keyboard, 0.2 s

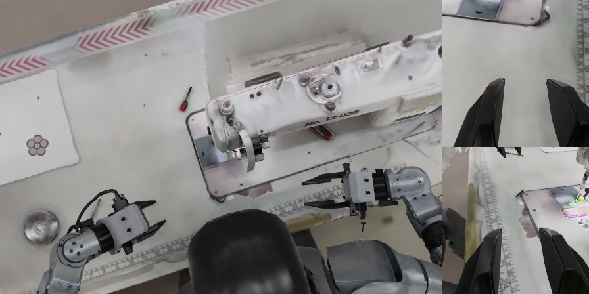R 160 832 51, -96 26 -9, -9 0 100, 30. L -120 853 15, 71 60 37, 45 2 -89, 34. Camera 901, 0 99 16, 100 0 0

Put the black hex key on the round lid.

L> d11 w3 k1 e3 j1
